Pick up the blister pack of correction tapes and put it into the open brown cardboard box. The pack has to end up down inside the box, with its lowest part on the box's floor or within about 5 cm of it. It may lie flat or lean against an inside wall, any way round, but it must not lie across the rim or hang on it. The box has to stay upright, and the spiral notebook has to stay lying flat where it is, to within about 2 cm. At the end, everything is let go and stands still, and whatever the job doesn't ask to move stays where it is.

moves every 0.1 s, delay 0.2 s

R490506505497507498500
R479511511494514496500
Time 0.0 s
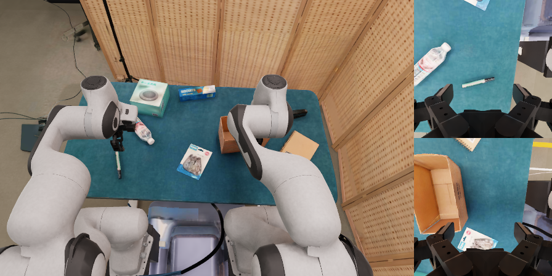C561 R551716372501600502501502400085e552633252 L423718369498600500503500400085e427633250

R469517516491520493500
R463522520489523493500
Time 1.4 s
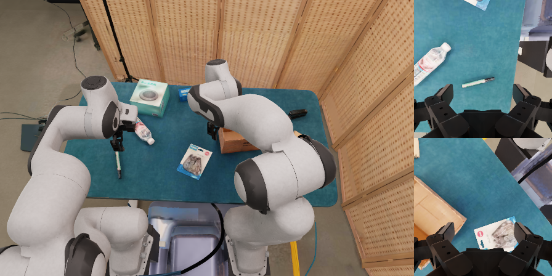C561 R521735386513594468431485429085e545626301 L423718369498600500503500400085e427633250

R464531515487525494500
R464532513487525493500
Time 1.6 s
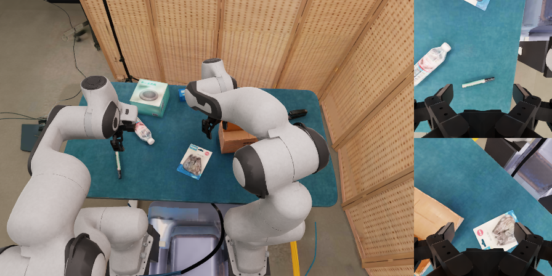C561 R517739389511592462422484439085e544628310 L423718369498600500503500400085e427633250

R465533511486525493500
R466535511486525493500
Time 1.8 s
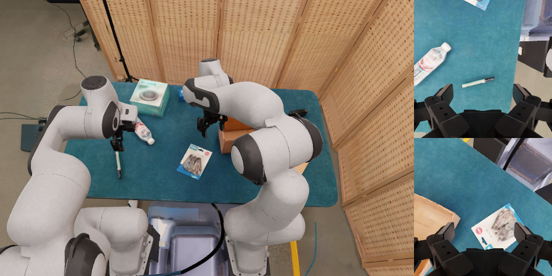C561 R512743391509590456415484450085e544631319 L423718369498600500503500400085e427633250

R468536510486525493500
R470538509487525493500
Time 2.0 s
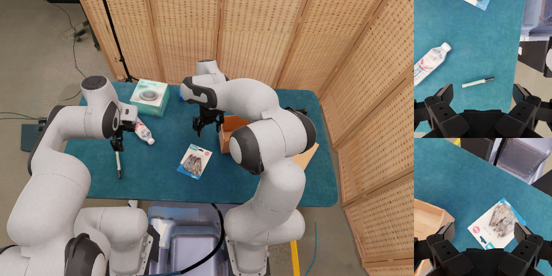C561 R507748392506587451409484462085e543635326 L423718369498600500503500400085e427633250

R474540507487526493500
R476540505487525492500
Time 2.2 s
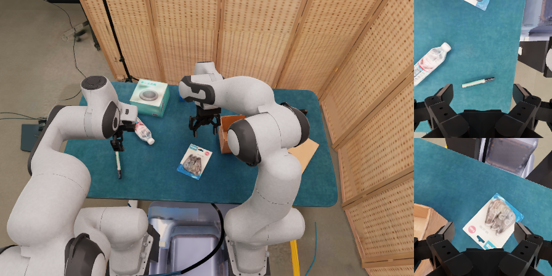C561 R503753393502584446404486474085e543639333 L423718369498600500503500400085e427633250

R483529504490518494500
R486527502491516495500
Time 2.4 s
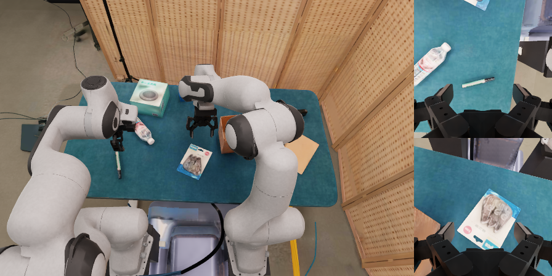C561 R499759394497581441402488488085e542644339 L423718369498600500503500400085e427633250

R487524501492516495500
R488523500492516495500
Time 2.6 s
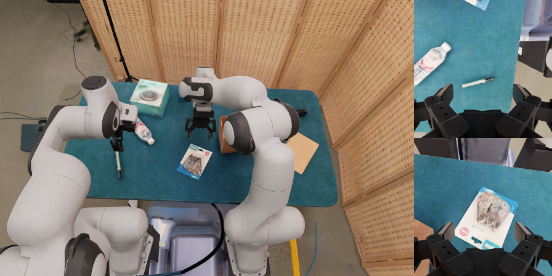C561 R497764394494578438401490497085e542647343 L423718369498600500503500400085e427633250

R491518501494512496500e486515511
R493518501495510497500e484513509
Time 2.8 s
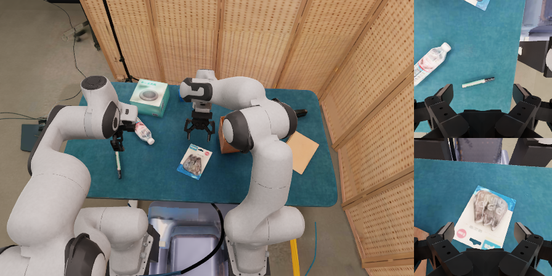C561 R496767394491576436400492505085e541650345 L423718369498600500503500400085e427633250

R494517500496509497500
R493515499496508497500
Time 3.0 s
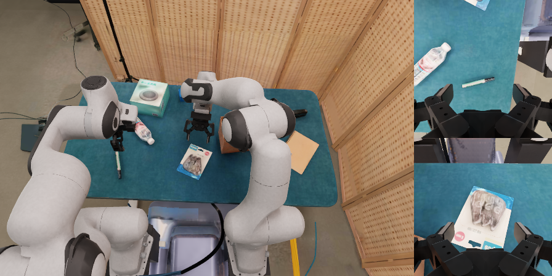C561 R495770394488574434401494512085e540651347 L423718369498600500503500400085e427633250

R494515499496508497500
R494515501496508498500
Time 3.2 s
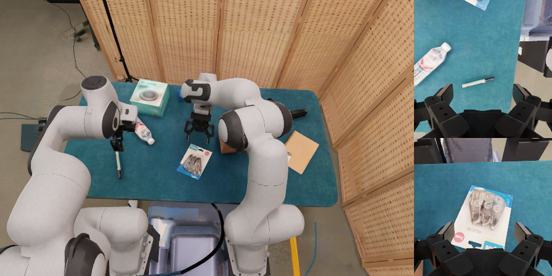C561 R495772394486573433401496515085e539652347 L423718369498600500503500400085e427633250

R495515502497507498500e486510505
R495516502497507498500e483510504
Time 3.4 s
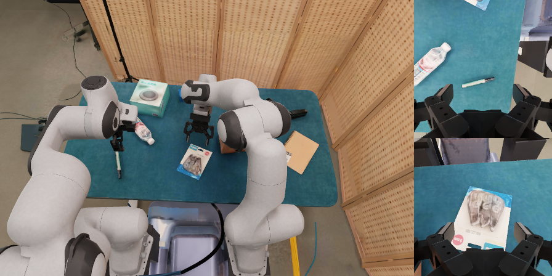C561 R494773393485572433402497518085e538653348 L423718369498600500503500400085e427633250

R496514502498506498500
R495511501498503498500
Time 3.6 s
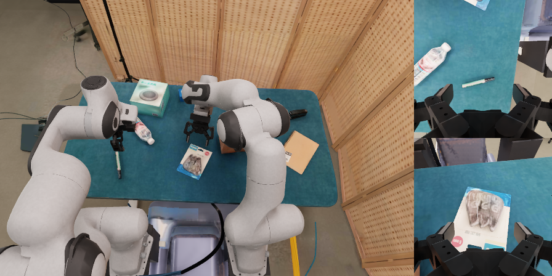C561 R494774393483571432402498522085e537654348 L423718369498600500503500400085e427633250

R495508501
R496506502
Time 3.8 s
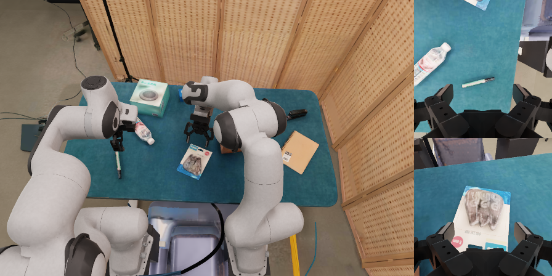C561 R494776393483571432403499524085e535655349 L423718369498600500503500400085e427633250

R497505503
R498504503
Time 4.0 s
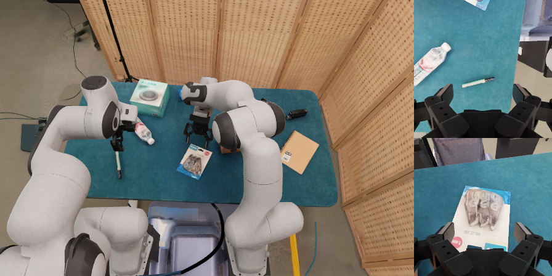C561 R493776393483571432403500524085e534655349 L423718369498600500503500400085e427633250

R498504502
R498503501
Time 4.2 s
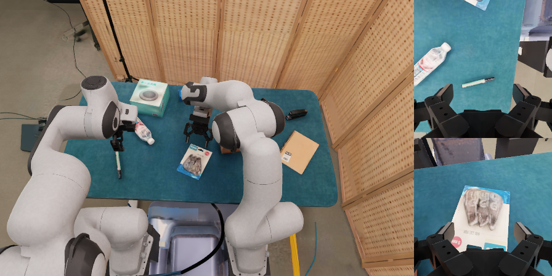C561 R493777393482571432403500525085e534655349 L423718369498600500503500400085e427633250

R498501499
hold
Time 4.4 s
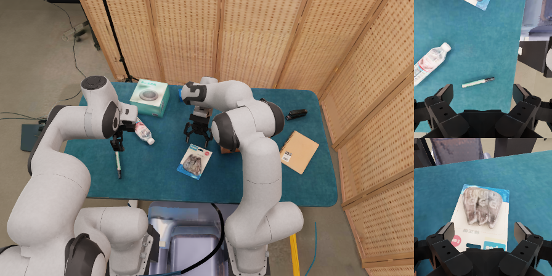C561 R493777394482571432403500526085e534656349 L423718369498600500503500400085e427633250

R500498499
R501497499
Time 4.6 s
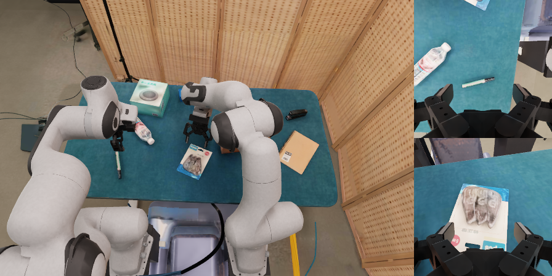C561 R492778394482571432403500526085e534657350 L423718369498600500503500400085e427633250

R502498500
R501498499
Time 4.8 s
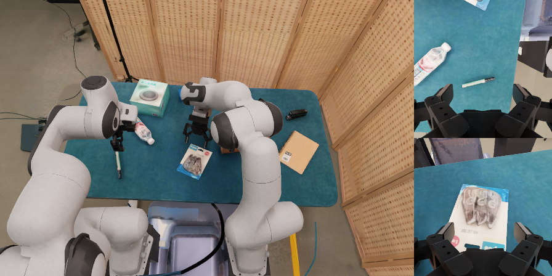C561 R492778394482570431403500526085e533657350 L423718369498600500503500400085e427633250

R501499499
hold
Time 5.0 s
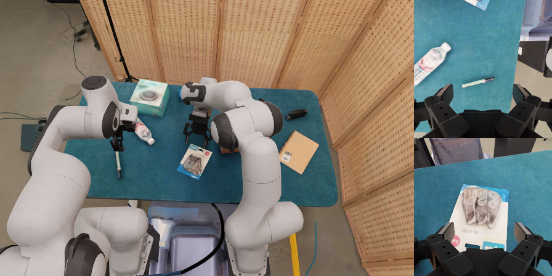C561 R492778394482570431403501526085e533657350 L423718369498600500503500400085e427633250

hold
R500507490
R499515481
R498523472501501501500
R497528470
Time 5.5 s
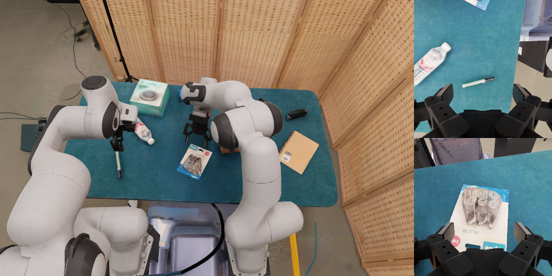C561 R493778393482570431403501526085e533657350 L423718369498600500503500400085e427633250

R498525473e487495491
R498521477e486496491
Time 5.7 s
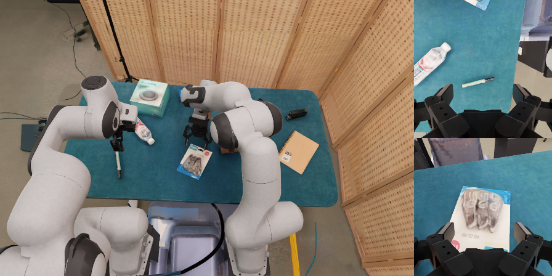C561 R492781390482569430404501527085e533657350 L423718369498600500503500400085e427633250

R498517482503499501500
R499515486503498501500
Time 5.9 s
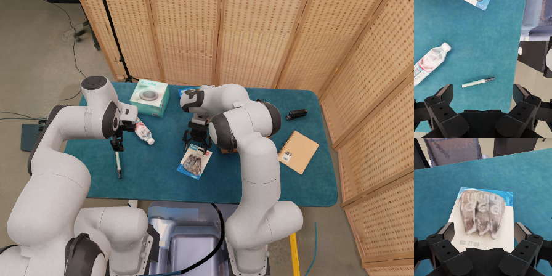C561 R491784386481569430404502528085e532657349 L423718369498600500503500400085e427633250

R500513487503498502500
R501512489503499502500
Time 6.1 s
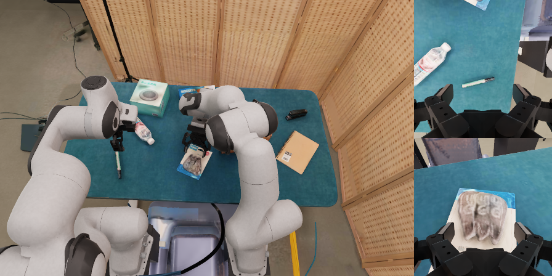C561 R490786384481569430404502528085e529657349 L423718369498600500503500400085e427633250

R502511491503499502500e491497494
R502511492503499502500e489498493
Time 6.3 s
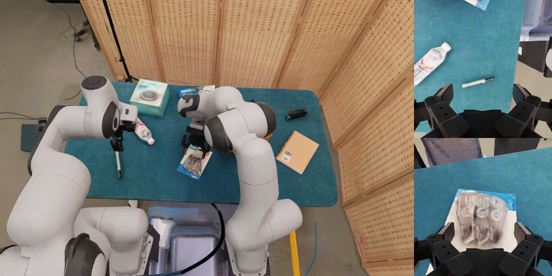C561 R490788382482569430404503527085e528657348 L423718369498600500503500400085e427633250

R502512492503498502500
R501512491503498502500
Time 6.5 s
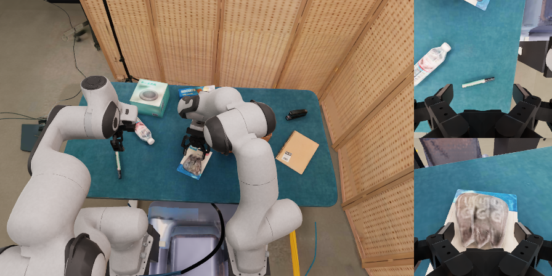C561 R490788381481569430404502528085e528657348 L423718369498600500503500400085e427633250

R501511492503498502500
R502510494503498502500
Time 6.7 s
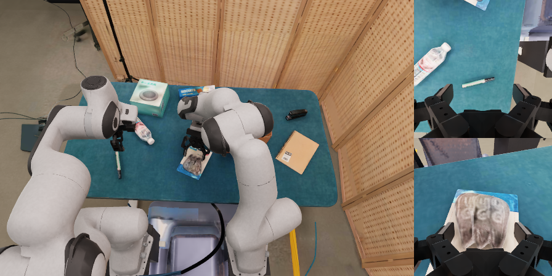C561 R490789380481569430404502528085e526657347 L423718369498600500503500400085e427633250

R503508496503498502500
R503507498503499502500
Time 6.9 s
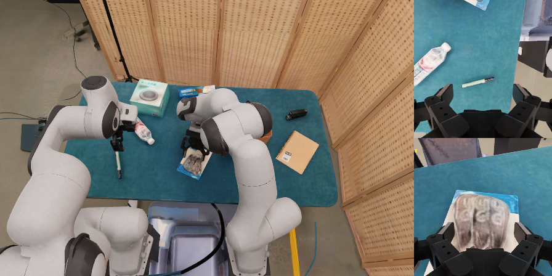C561 R489790379481569430404502528085e525657347 L423718369498600500503500400085e427633250

R503507498503499502500
R503507498503499502500
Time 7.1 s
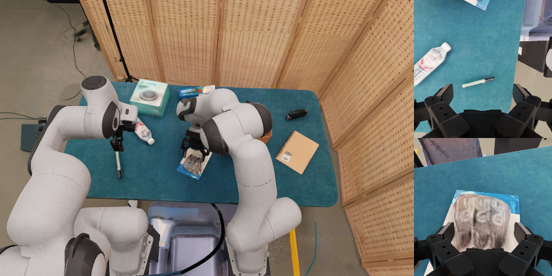C561 R489790379482569430404502528085e525657347 L423718369498600500503500400085e427633250

R503505497
R502503497
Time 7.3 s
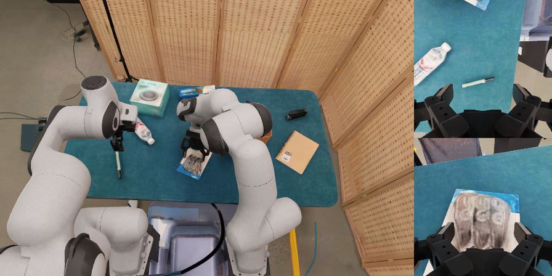C561 R489791379481570431404502528085e525657347 L423718369498600500503500400085e427633250

hold
hold
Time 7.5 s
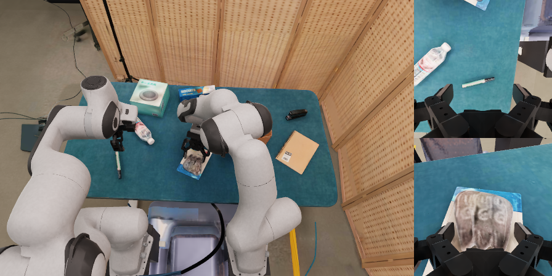C561 R490792379481570431404500527085e525657347 L423718369498600500503500400085e427633250

hold
hold
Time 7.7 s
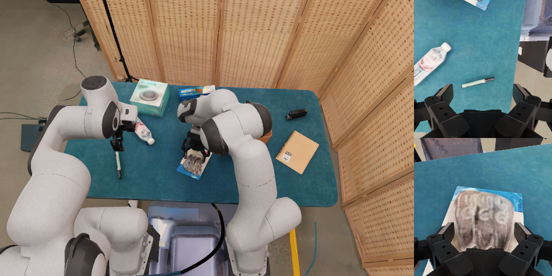C561 R490792379481570432404500527085e525657347 L423718369498600500503500400085e427633250

hold
hold
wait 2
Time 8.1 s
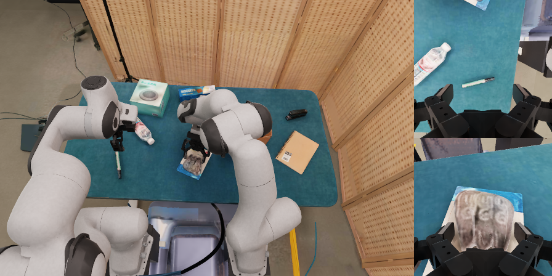C561 R490792379481571432404500527085e525656347 L423718369498600500503500400085e427633250

hold
hold
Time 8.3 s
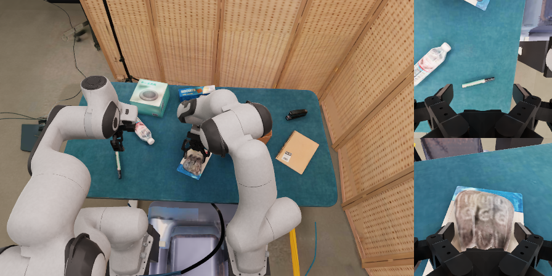C561 R490792379481571432404500527085e525656347 L423718369498600500503500400085e427633250

R500499500499500500460
R500499500499500500460
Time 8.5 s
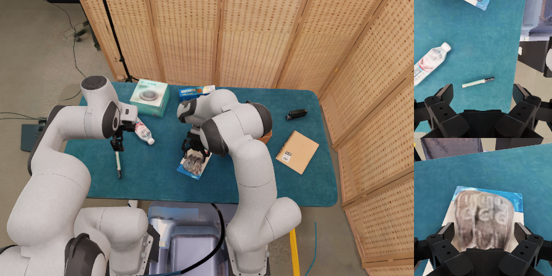C561 R490792379481571432404500527085e525656347 L423718369498600500503500400085e427633250

R500499500499500500460
R500502498499499500460
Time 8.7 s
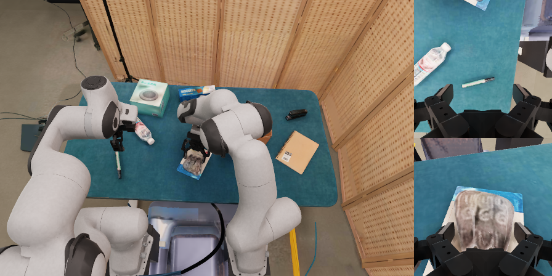C561 R490792379481571432404500527079e525656346 L423718369498600500503500400085e427633250

R500503498499499500460
R499502500499499500460
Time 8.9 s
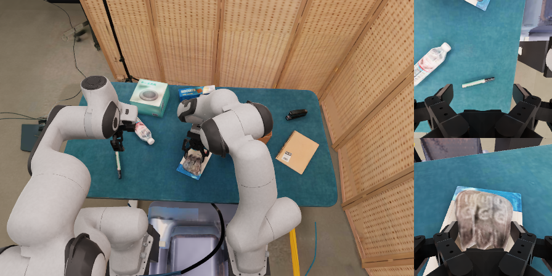C561 R490791379481571432404500527074e525656346 L423718369498600500503500400085e427633250

R499502503
R499502503
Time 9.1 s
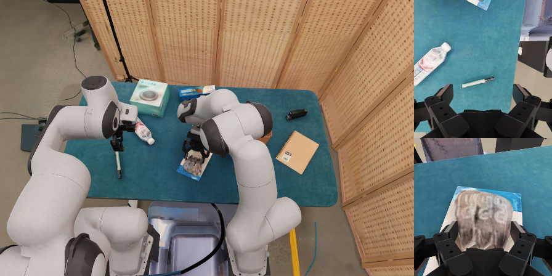C561 R490791378481571432404500527074e525656346 L423718369498600500503500400085e427633250

R499502503
R499502503
R500478504503498499490
R501454504506497499490
R505431505512493498490
R510412504518491497490
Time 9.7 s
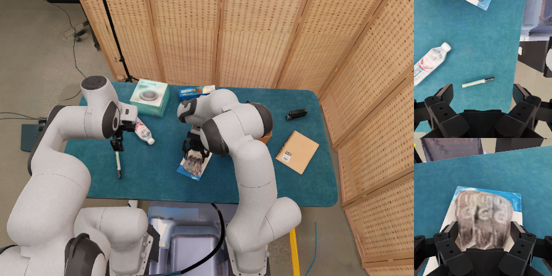C561 R490791378481571432404499526074e525655345 L423718369498600500503500400085e427633250

R511426498515493496490
R518425494517494495490
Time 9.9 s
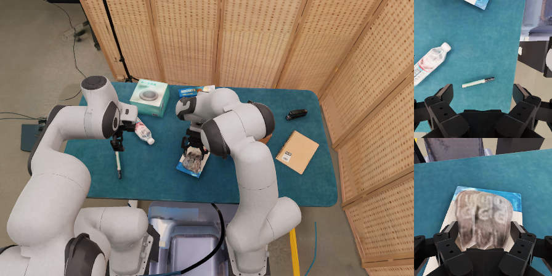C561 R489784381483575435403498522074e526651342 L423718369498600500503500400085e427633250

R525428493518494495490
R535428499521493494490
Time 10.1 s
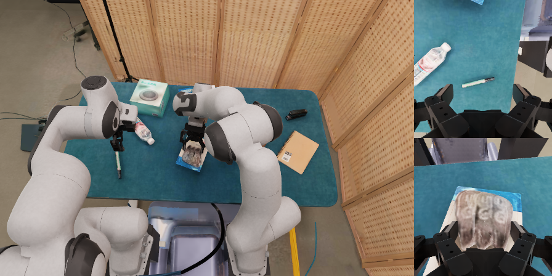C561 R489772384487580441402496517074e529644335 L423718369498600500503500400085e427633250

R541426505523492495490
R549430510525492496490
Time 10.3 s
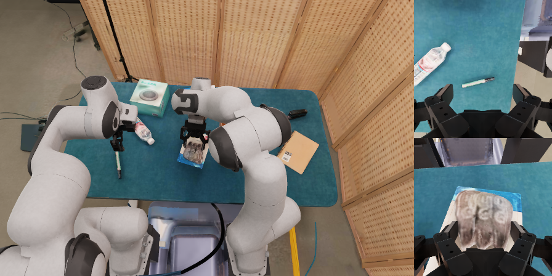C561 R492763384491584447401497512074e532638327 L423718369498600500503500400085e427633250

R556436514525492496490
R556452513523493497490
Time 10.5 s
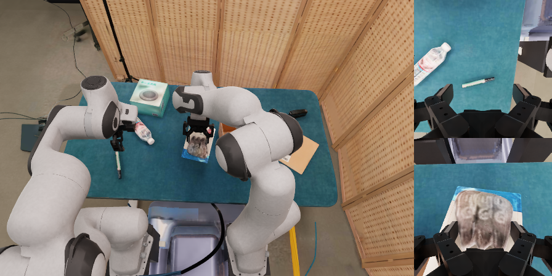C561 R497753387496590456400499506074e536633319 L423718369498600500503500400085e427633250

R554466512520494498490
R551477511518494499490
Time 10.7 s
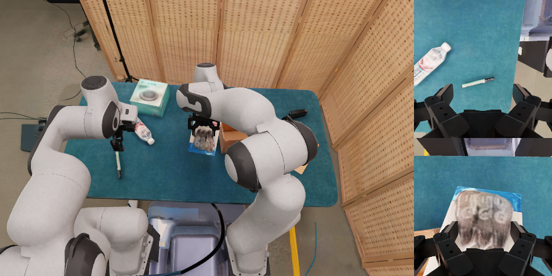C561 R504743390500594467400501501074e541629311 L423718369498600500503500400085e427633250

R540487507513495499490
R540491508512495499490
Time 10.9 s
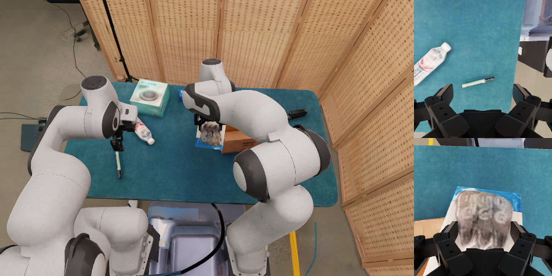C561 R511738393503597476400502498074e545627305 L423718369498600500503500400085e427633250

R541492510513494499490
R546492514515493499490
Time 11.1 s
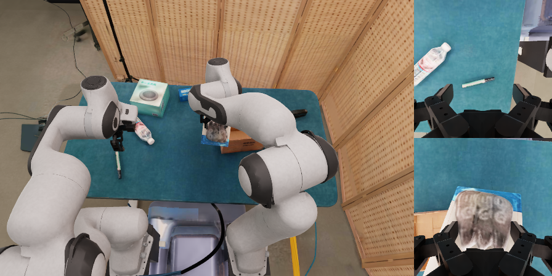C561 R517736396504598482400503495074e547626302 L423718369498600500503500400085e427633250

R539492508513495499490
R541493508513495499490
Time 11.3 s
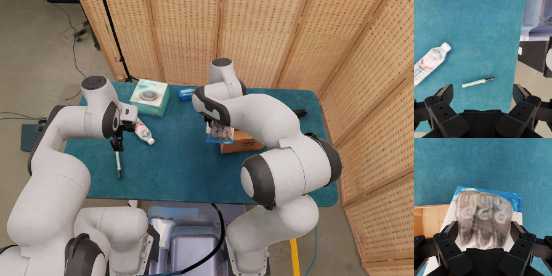C561 R522736399506599488400505492074e549626300 L423718369498600500503500400085e427633250

R542494508514494499490
R544496511515493499490
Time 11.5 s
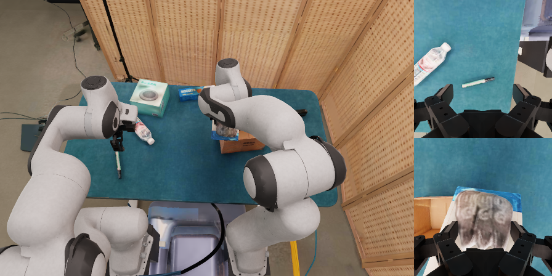C561 R528735402507600493401506490074e550626299 L423718369498600500503500400085e427633250

R538496507513494500490
R534497504511495500490
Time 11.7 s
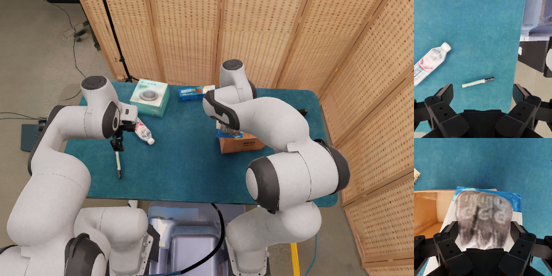C561 R533735405508600500401508487074e552625297 L423718369498600500503500400085e427633250

R529497502510496500490
R526497502510496500490
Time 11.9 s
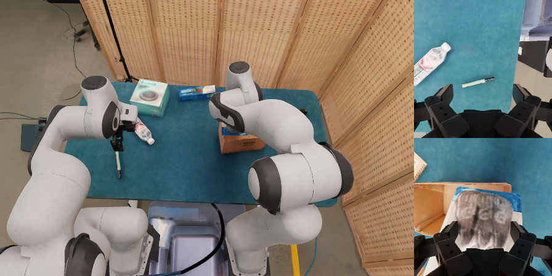C561 R539735407509599505402509485074e553625296 L423718369498600500503500400085e427633250

R523497500509497500490
R520497498508497500490
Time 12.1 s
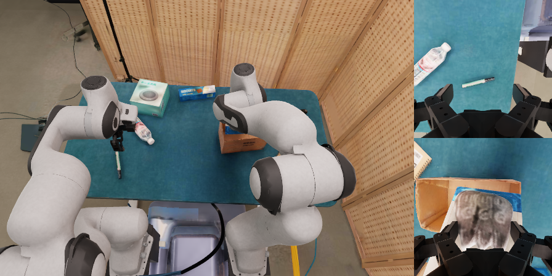C561 R542736409509599509402510483074e553625296 L423718369498600500503500400085e427633250

R517496497507497500490
R514495496506498500490
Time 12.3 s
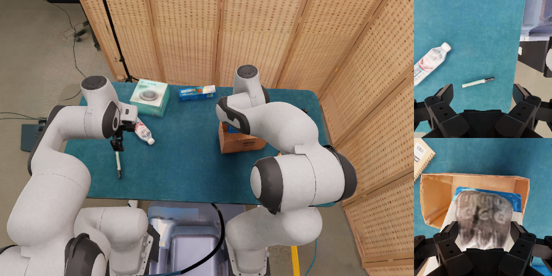C561 R545736411509599513402511482074e554625296 L423718369498600500503500400085e427633250

R513495496506498500490
R513495495506498501490
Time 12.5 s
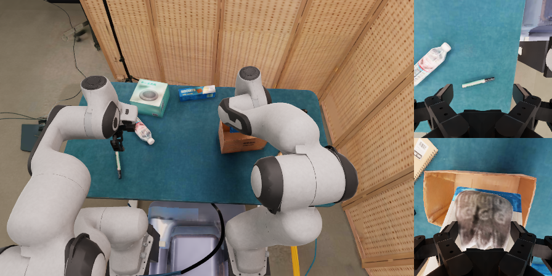C561 R547737411510598515403512481074e554625296 L423718369498600500503500400085e427633250

R514495495506498501490
R512495494505498501490
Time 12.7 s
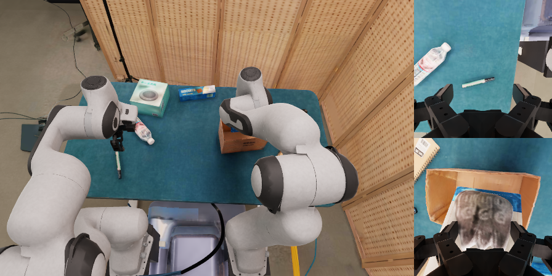C561 R548737412510598516403513481074e554625296 L423718369498600500503500400085e427633250

R510495493504499500490
R507494492504499500490
